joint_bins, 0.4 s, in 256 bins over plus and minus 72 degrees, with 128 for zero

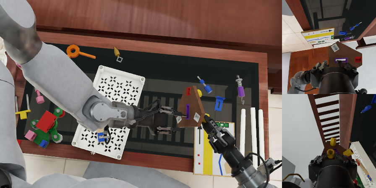R joints -13 29 -82 93 146 -10 -51, 388 -87 254, 51 86 -5, -21 7 -98, 25. L joints 156 56 -61 -112 125 25 29, 356 -44 229, 39 -81 -45, 92 35 17, 36. Camera 120 -5 1193, 26 12 -96, 43 -90 0

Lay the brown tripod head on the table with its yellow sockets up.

128 128 128 128 128 128 128 0 127 127 129 127 128 128 127 103
